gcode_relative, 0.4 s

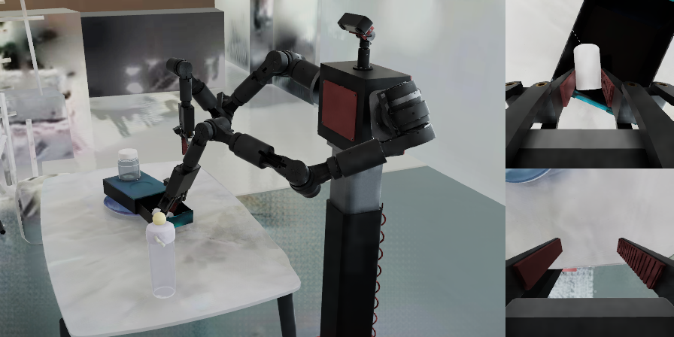R 442 -435 115, 0 0 -100, 1 -100 0, 86. L 619 -33 64, 29 -37 -88, -77 -63 1, 37. Camera 932 1678 859, -32 -88 -34, -94 34 0

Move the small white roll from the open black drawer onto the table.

T2 G91 G1 X-1.1 Y-3.7 Z48.0 A0.0 B0.0 C0.0 S0.0
